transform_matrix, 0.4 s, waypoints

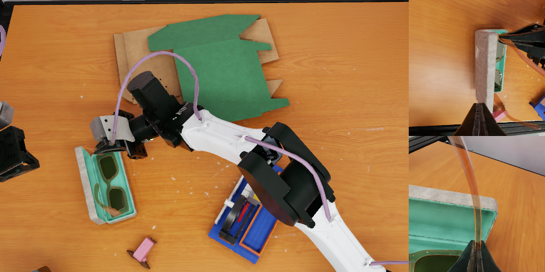R 301 234 61, -27 89 -38, 93 34 14, 3. L 229 315 180, 17 -33 -93, 30 -88 37, 0. Camera -7 -6 850, 40 2 -92, 0 -100 -2
right matrix: -0.256 0.928 -0.271 0.301 0.313 0.344 0.885 0.234 0.915 0.142 -0.378 0.061; gripper: 0.003
left matrix: 0.937 0.304 0.175 0.229 0.346 -0.878 -0.330 0.315 0.053 0.370 -0.928 0.180; gripper: 0.000

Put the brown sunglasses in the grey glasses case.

right matrix: -0.253 0.928 -0.272 0.302 0.317 0.345 0.883 0.233 0.914 0.138 -0.382 0.056; gripper: 0.000
left matrix: 0.936 0.305 0.174 0.229 0.347 -0.878 -0.330 0.315 0.053 0.369 -0.928 0.180
